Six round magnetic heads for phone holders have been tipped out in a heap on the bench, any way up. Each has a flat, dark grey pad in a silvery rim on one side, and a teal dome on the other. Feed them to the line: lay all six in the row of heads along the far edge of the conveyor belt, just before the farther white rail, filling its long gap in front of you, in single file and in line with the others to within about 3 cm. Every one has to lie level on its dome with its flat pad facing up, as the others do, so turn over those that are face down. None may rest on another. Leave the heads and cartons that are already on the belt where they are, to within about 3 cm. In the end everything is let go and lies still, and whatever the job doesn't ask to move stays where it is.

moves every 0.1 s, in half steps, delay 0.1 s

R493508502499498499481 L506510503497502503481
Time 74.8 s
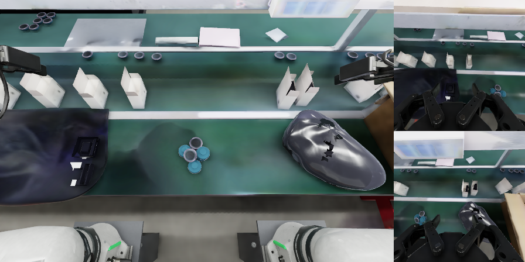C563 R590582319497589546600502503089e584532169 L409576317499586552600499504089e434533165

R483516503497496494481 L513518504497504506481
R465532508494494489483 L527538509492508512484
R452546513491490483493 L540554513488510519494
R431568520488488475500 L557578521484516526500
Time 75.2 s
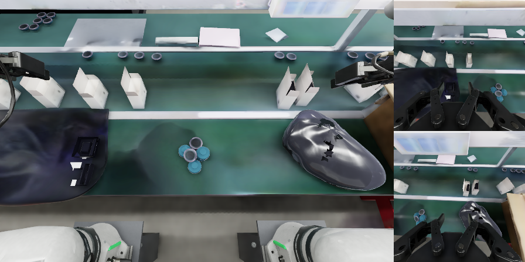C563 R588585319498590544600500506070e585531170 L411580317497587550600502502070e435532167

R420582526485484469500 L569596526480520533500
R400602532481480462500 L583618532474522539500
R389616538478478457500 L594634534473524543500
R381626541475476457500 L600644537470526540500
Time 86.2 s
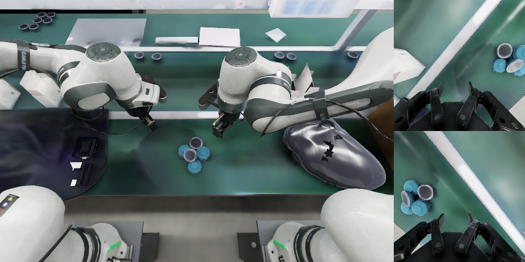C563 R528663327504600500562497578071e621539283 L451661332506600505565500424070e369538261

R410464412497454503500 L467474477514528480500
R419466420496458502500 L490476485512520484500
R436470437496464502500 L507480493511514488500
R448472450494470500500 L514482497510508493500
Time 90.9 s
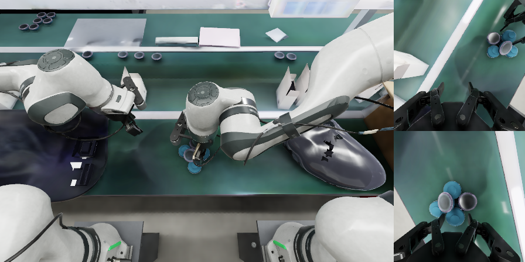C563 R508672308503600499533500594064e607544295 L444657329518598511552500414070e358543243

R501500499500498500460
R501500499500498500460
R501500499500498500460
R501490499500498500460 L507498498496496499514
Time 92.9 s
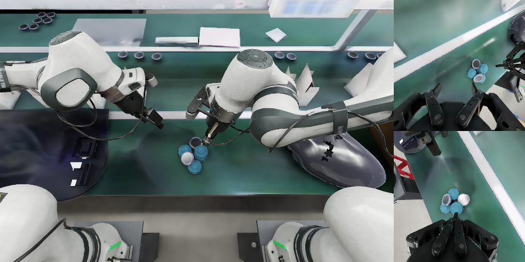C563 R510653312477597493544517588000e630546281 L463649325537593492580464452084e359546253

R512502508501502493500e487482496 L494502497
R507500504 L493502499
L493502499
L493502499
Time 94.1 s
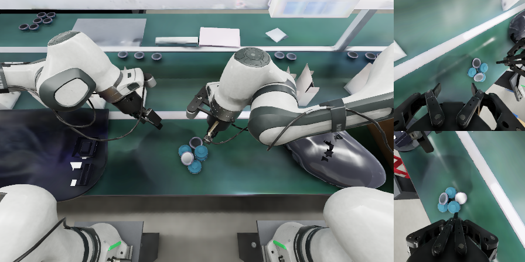C563 R511654313480598494546515587000e628543280 L462649325537592491580463452084e359545252

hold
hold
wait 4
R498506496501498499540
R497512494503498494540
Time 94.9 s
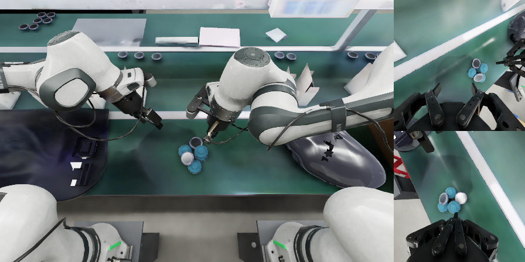C563 R511654313480598494546515588001e628543281 L462649325537592491580463452084e359545252

R490524488505494489540
R484536485508490480540
R477552484511490474540
R476562488515490470540
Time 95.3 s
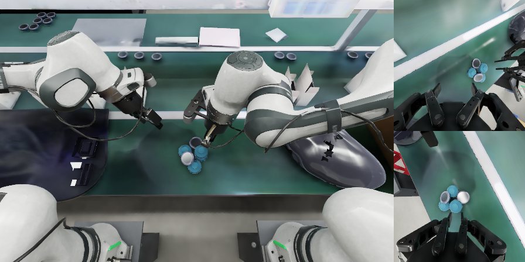C563 R510656310485599493543513589033e624542283 L462649325537592491580463452084e359545252

R479566496516492474533
R483568503515494478524
R493564510512498487516
R499562513508502491507
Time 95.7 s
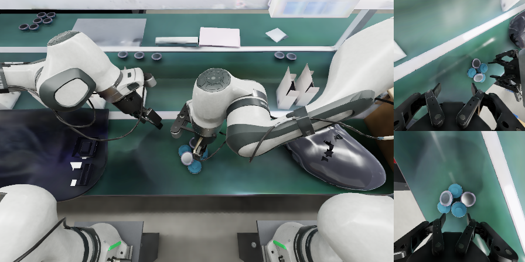C563 R507664307497600497538504592067e612540290 L462649325537592491580463452084e359545252

R502554513506504497500
R500548511506504500500
R494538506
R489530500
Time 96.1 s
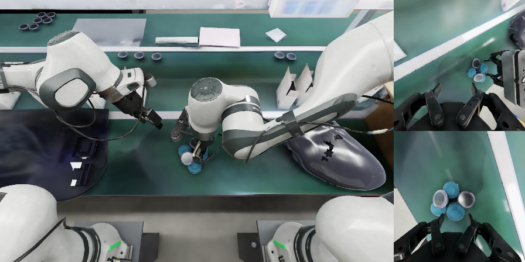C563 R509670308502600499538500592071e607541292 L462649325537592491580463452084e359545252

R486522498503502506500
R483518498502502507500
R483518498500502506500
R484518496500502506500
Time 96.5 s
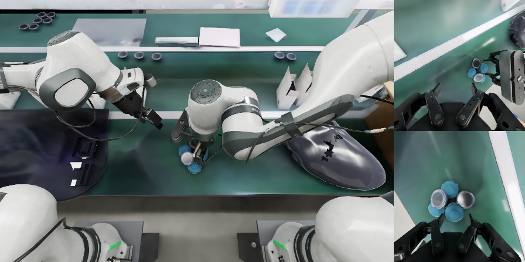C563 R509671309502600500538499593071e607541293 L462649325537592491580463452084e359545252

R484518496500502506500
R486514495
R490510496
R494504497
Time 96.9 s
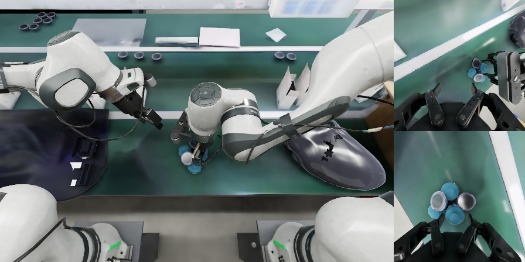C563 R507673308501600500538500592071e606542294 L462649325537592491580463452084e359545252

hold
hold
hold
hold
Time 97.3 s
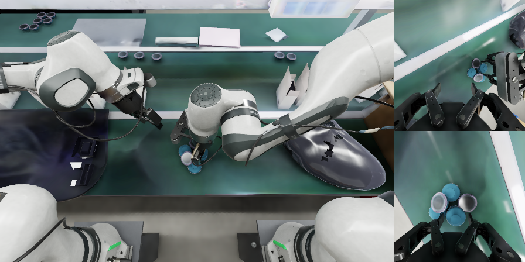C563 R507674308500600499539501592071e606543295 L462649325537592491580463452084e359545252

hold
R501498501501500499460
R501498501501500499460
R501498501501500499460
R501498501501500499460
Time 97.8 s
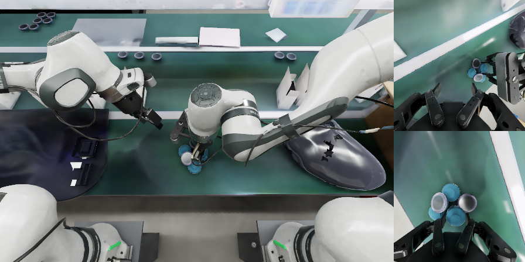C563 R507674308500600499539501592056e606543295 L462649325537592491580463452084e359545252

R503498500501500499460
R503498500501500499460
R503488500500500500460 L504498498496496499500
R503478500 L510498498493492496500
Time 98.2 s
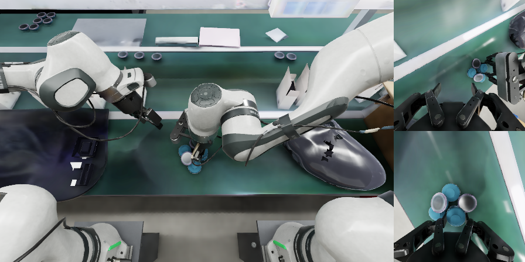C563 R507674308500600500539501592053e606543294 L463649325537592491580463452084e359545252

R503454500 L520494497484484493500
R506432500 L528492496477476489500
R520418499492512506490 L541488498467466485500
R532416498485520513490 L552486500460458481500
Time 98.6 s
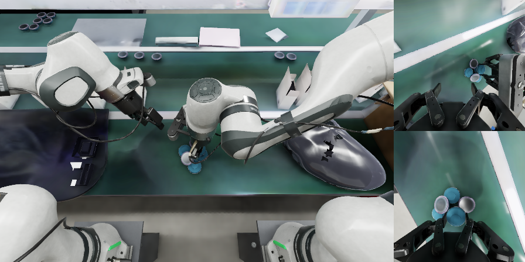C563 R504668309497600500541501591053e608542293 L464649323541590487582457462084e359545252

R545422499472534526490 L566480500448448476500
R552428500463546539490 L576476498443442470500
R545428499456554552490 L583474496437438468500
R534426496452558562490 L586474493434436465500
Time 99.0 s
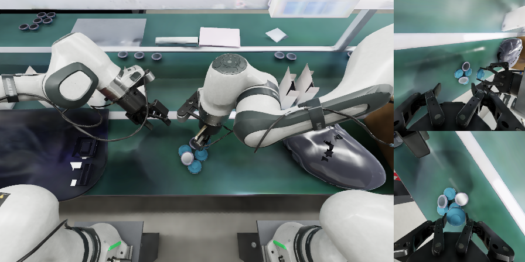C563 R509657312486599492557515581053e621541284 L472647322555581479582444496084e359548256

R524420492452558568490 L588472492433436464500
R515414493454558569490 L589470491433436464500
R510408493455560570490 L590466486434436462500
R507404496457560572490 L593464481434436462500
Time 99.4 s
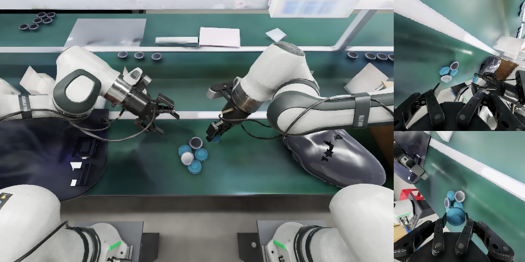C563 R516649314456588482572547552053e643552270 L482644322573564478566438542084e356556258

R508406497459558569490 L593462478434436462500
R508410500459558566490 L593460478434438462500
R504416498463554562490 L591458476435440461500
R504420498466548556490 L590456478435442461500
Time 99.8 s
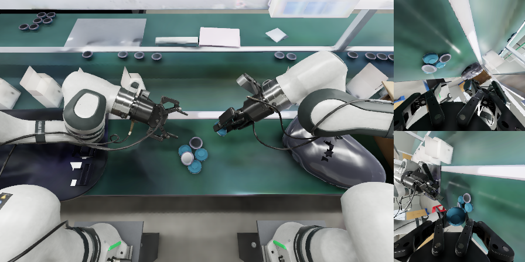C563 R520639316428568485565574518053e656566253 L492642320588546490535450579084e353565258

R500428497472540547490 L589454479440446462500
R500436497478532540490 L589452479444450463500
R496446496484524532490 L593446483457460467500
R496456496488516524490 L596442486464470471500
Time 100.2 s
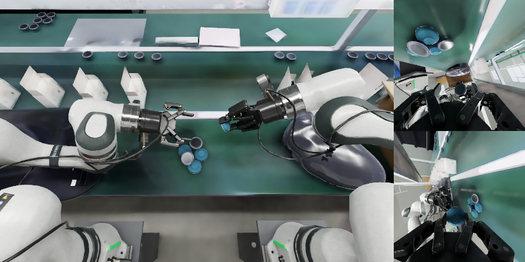C563 R522632317414551493551586495053e661577240 L502640319594533507502473596084e352575261

R494466494493510519490e504510473 L600436490475482477500
R494472494496506513490e502500483 L602434495484490482500
R494478494499504510490 L598434499493498485500
R497484492502502507490 L592434499495502487500
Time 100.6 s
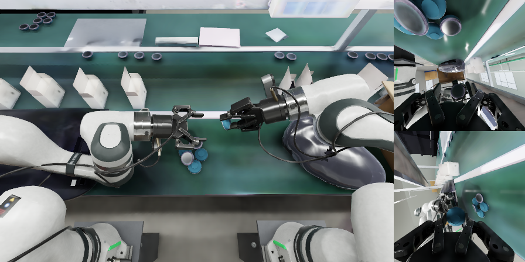C563 R522629317411545496545588489053e662579237 L512636318595528516488485598084e356582270

R498486493502500507490 L579442504497502489500
R500488492 L569446505497502489500
R501490493e500488489 L555454506497502489500
R504492496e500486492 L545458504497504489500
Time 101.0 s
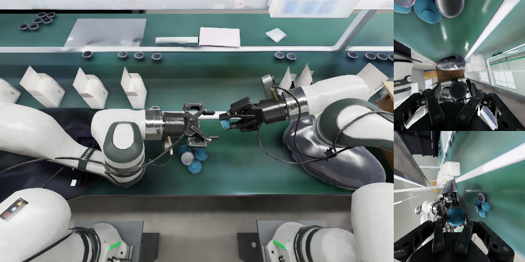C563 R521628317410543496543589488053e662579237 L521632317595528516488485598084e362583279

R503496497 L535462503497504489500
L528464502495502490500
L527466501495502490500
L527466498495502490500
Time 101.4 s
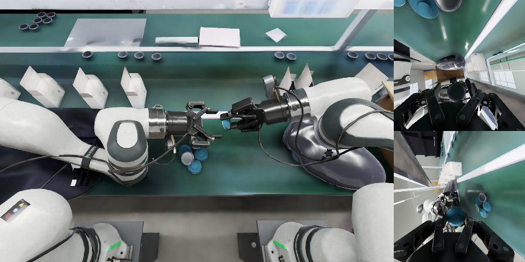C563 R521627316409541497541590489053e662578235 L523632318595528516488485598084e364583281

L527466498497504489500
L527466498497504489500
L524470498498504490500
L517480500498504493500
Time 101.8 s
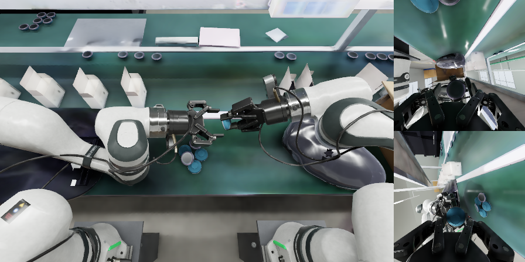C563 R522627316409542497542590489053e662577235 L524629318595526516487486598084e365583281

L510490498
L503496500
hold
hold
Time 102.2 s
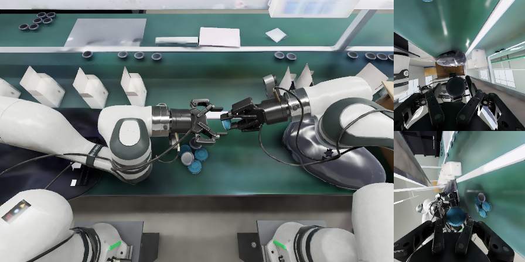C563 R522627316409542497542590489053e662577235 L526627318596524515488488598084e365585282

hold
L496500499
L494502497
L494502497
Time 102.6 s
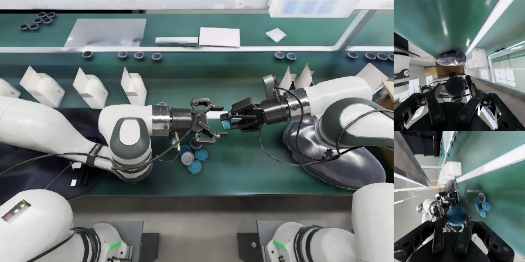C563 R522627316409542496542590489053e662577235 L527627318596523514489487598084e365585282

L494504497
L494504497
L494504497
L497504497
L498502496
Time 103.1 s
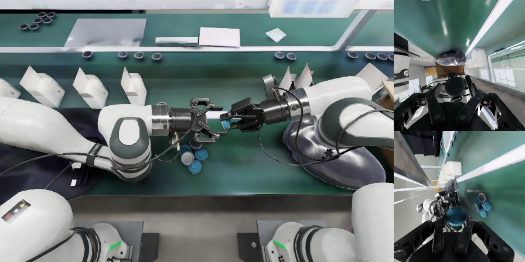C563 R521627316409542496542590489053e662577236 L526627318596523514488487598084e365585282

L498502496
L498502496
L498502496
hold
hold
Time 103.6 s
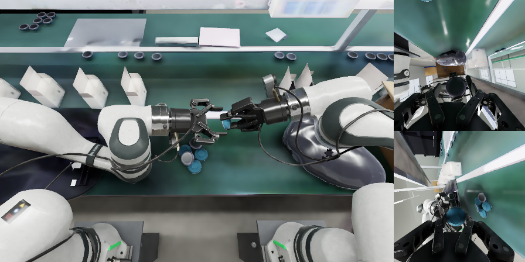C563 R522627317409542497542590489053e662577236 L526627318596523514489487599084e365585282

hold
hold
hold
hold
hold
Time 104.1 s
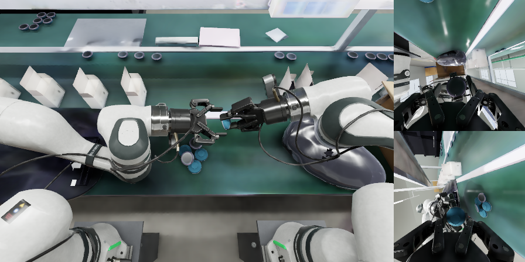C563 R521627317409542497542590489053e662577236 L526627318596524514489487599084e365585281

hold
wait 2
L501498499500498500460
L501498496500498500460
L503500497500498500460
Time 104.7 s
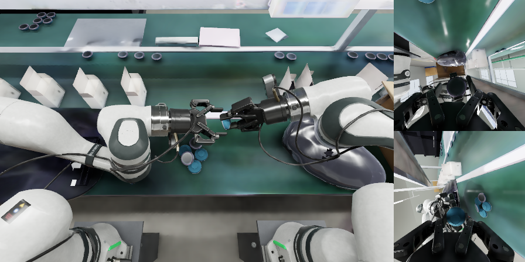C563 R521627317409542497542590489053e662577236 L526627317596524514489487599076e365585281

L500500500500498500460
L500500503500498500460
L503500497500500500460
L503500497500500500460
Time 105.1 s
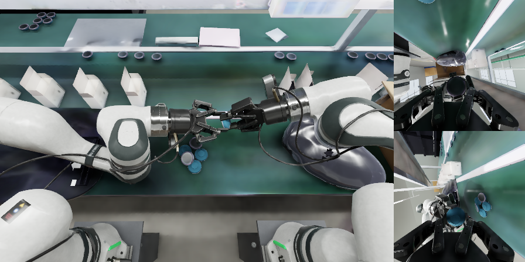C563 R521627316409542496542590489053e662577236 L526627318596524515488487598053e365585281

L503500497500500500460
L503500497
L503500497
L503500497
L503500497
L503500497
L503500497
L503500497
L503500497
L504500498
L504500498
L504500498
L504500498
L503500497
L503500497
R501498501500502500518 L504500496
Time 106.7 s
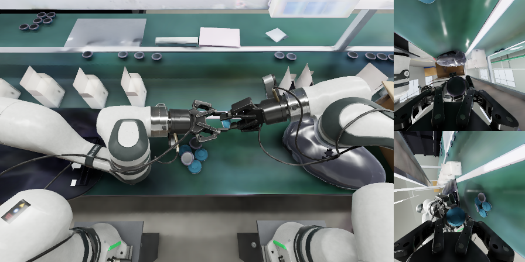C563 R521627316409542496542590489053e662577236 L526627318596524515488487598053e365585282

R501498501500502500518 L506500497
R501498501500500500518 L506500497
R500498500500500500512
L485506513
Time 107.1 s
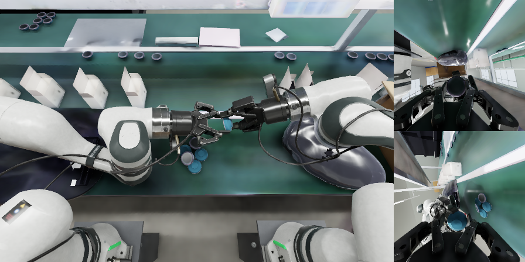C563 R522627317409542497542590489069e662577236 L527627315596524513490487599053e366585282

R500502494 L469512518
R500502494 L448520517
R500502494 L430526516504500498490
R500502494 L426528520521512504490
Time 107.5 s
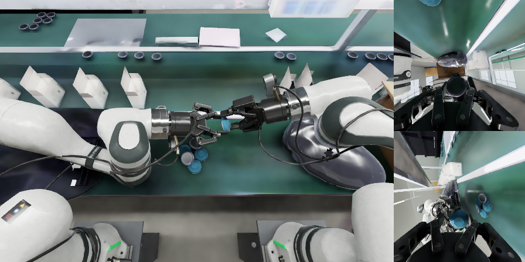C563 R522627317409542497542590489071e662578236 L525629316596525514488488599053e364585281

R500502494 L426530529537524508490
R500502494 L432532543557536515490
R500502494 L436538558571544521490
R501502496e499484501 L441544568580550526490
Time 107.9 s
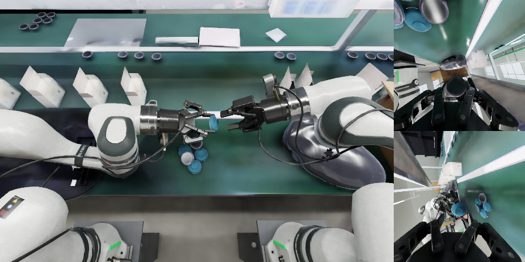C563 R521627317409541497542590489071e662578236 L516633320596526509500469595053e358584272

R503504497e499484501 L442548572584552528490
R504504498 L444546574584552528490e504478504
R503504500 L444544574586554526490e507484510
L447542574586554526490
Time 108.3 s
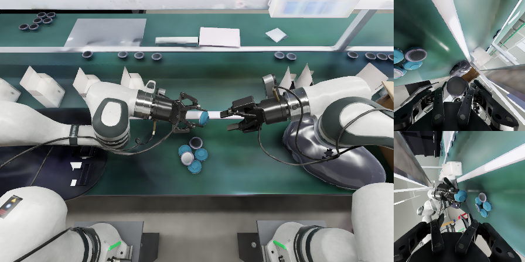C563 R521627317409541496542590488071e662577236 L508640329593537498527435571053e357579271

L448542575586554526490
R497506497506496497500 L451542575584556528490
R493508496508492494500 L450540573583556529490
R484516491512482490500 L450540573580558532490
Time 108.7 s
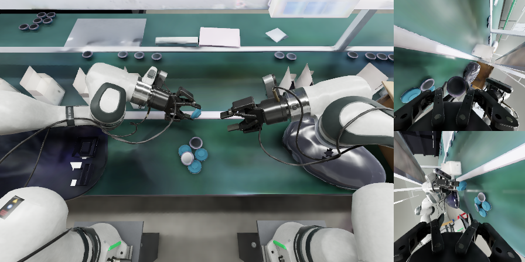C563 R522627316410543496543590490071e661575236 L501646338586551494550418528053e359577273

R476522485518472484500 L448540572579558533490
R468530481521464478500 L447540571579558536490
R468538484525460474500 L445540569577558538490
R470542488526458472500 L445538567576558539490
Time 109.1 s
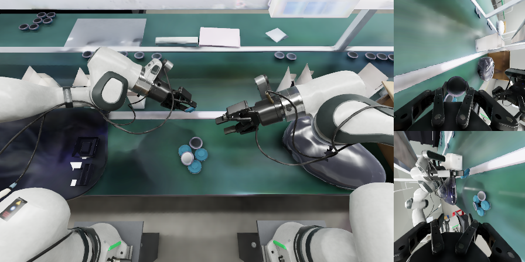C563 R518629312413548489548587502071e660572242 L496652348575566496564426478053e362574277

R471544489528458471500 L442540567576558539490
R474546492529458470500 L440542567575556540490
R476546494529458470500 L437546567575556540490
R477546495529460470500e454458586 L435546568573554539490
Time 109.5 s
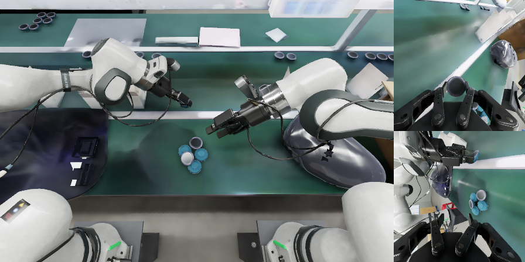C563 R512633308423560478556580524071e656566254 L491656356562578505561456434053e366568280

R479544496529462467500 L438544571575552538490
R480544498530464465500 L444540579569538535490
R480542501529468464500 L449536586563526529490
R480542503532472461500 L456530602552502524490e553472537
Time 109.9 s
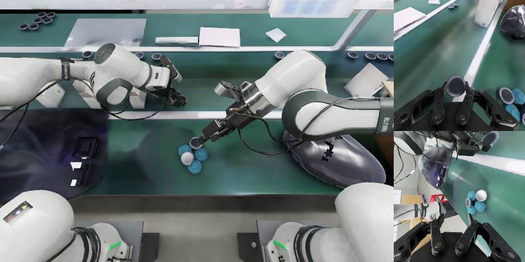C563 R507638304437573473559567545071e648558265 L485662365551583523546496411053e370563283

R480542506531476458500 L462524616543480516490
R480542509533482457500 L471518632530454503490
R489532517526490467500 L480512605518458498490
R489530520526492467500 L485514615512444490490
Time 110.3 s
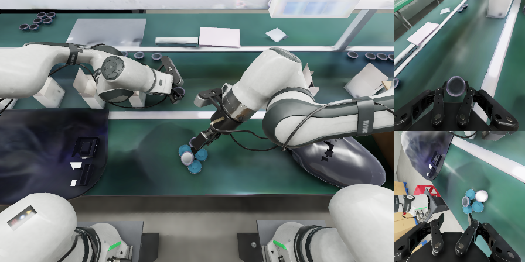C563 R503643300454585476561550562071e637547274 L482664379542579545551521416053e376562288

R488528524530494465500 L485524629507426484490
R481530523534494461500 L487528650506410476490
R474530522538496457500 L492530663501406470490
R472528523541498454500 L489536669496408469490
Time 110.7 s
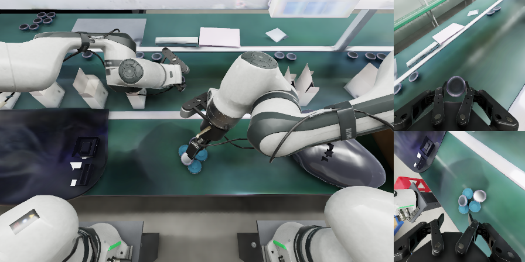C563 R501647298469594484563533570071e624537277 L481662397528573563576524439053e381567293

R471526528544498454500 L478540669488420472490
R475524532545498452500e331418492 L463544669482428475490
R474522536547498454500 L453550657477440478490
R473520537546500455500 L444556646471450481490e602576544
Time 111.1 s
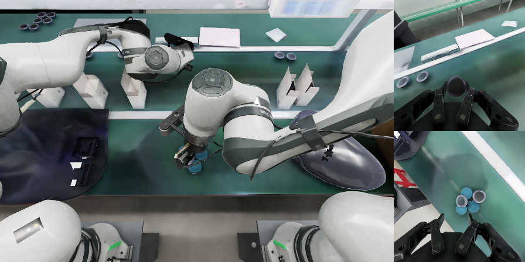C563 R497652295491600499564507577071e603525279 L482660420512570570595513471053e392578301

R470520538546500458500 L445562625468460484490e603568537
R468518539546500458500 L445564610470468488490
R468514539543500464500 L449566592474474492490
R468510536539500468500 L450572573476478494490
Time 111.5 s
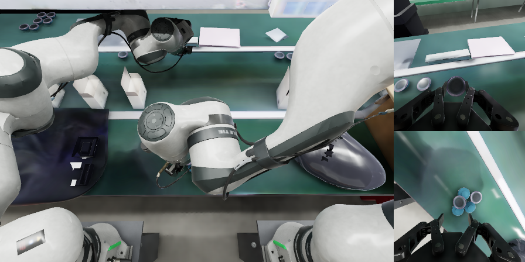C563 R494656294514598517559478578071e580519276 L479658439506576565599503487053e405583306

R474506536529500478500 L453578549476482496490
R480508533522502485500 L454582531479486496490e564548508
R490508531514504491500 L455584512480490498490e543540505
R495510531510504495500 L455578504483492500490
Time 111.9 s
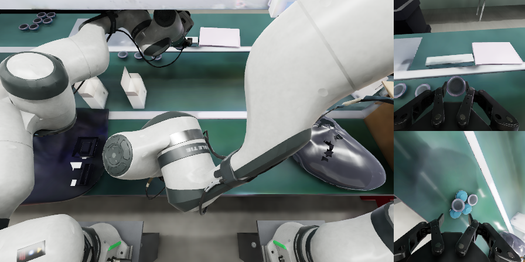C563 R491656295525592530554461575071e567519275 L479659447504578562600500493053e415587308

R496510527507504498500 L455568501486494500490
R496510524506504500500 L455566498489496500490
R495510520504504501500 L455568496489496500490
R496510518 L456570494489496500490
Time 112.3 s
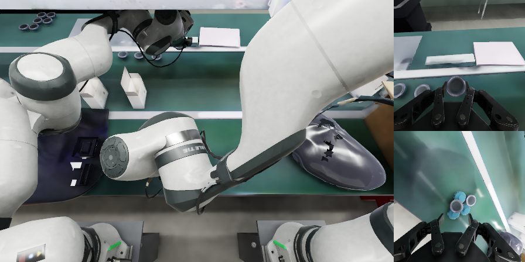C563 R491656297526591532553459574071e566519275 L478660448503579561600500495053e418588308

R496510513 L464560494490498499490
R494510506 L480542495493498499490
R494508500 L493520496
R496506499
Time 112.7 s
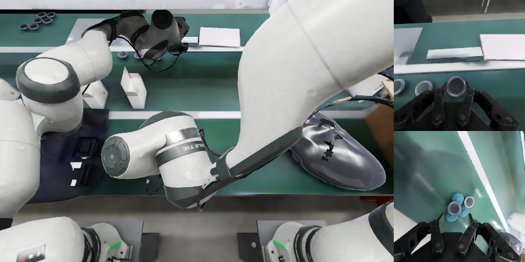C563 R490657299526591533555458572071e566520276 L473668448502582557600501497053e418590308

R497502497 L504494501
L504490501
L503492500
L503494500
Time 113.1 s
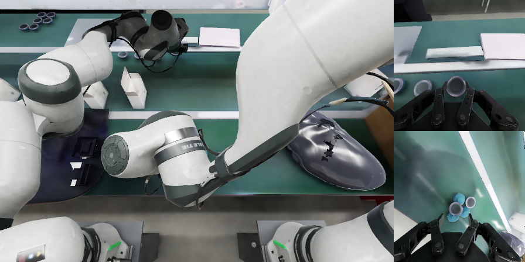C563 R490658298526591532555459573071e566521278 L473669448502582557600500497053e418591308

L500494500
L499496499
L499496499
hold
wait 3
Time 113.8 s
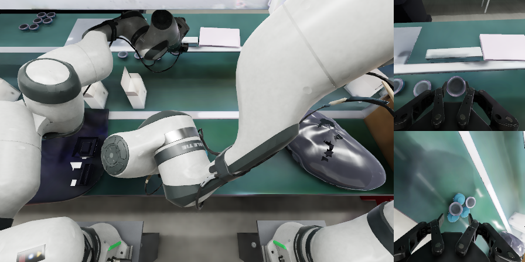C563 R490658298526591532555459573071e566521278 L473668448502582557600500497053e418591308

hold
L497502497
L497502497
L497502497
R504506501504498504500 L497508497
R507514501506496508500 L497514497
R513534501513490518500 L497524497
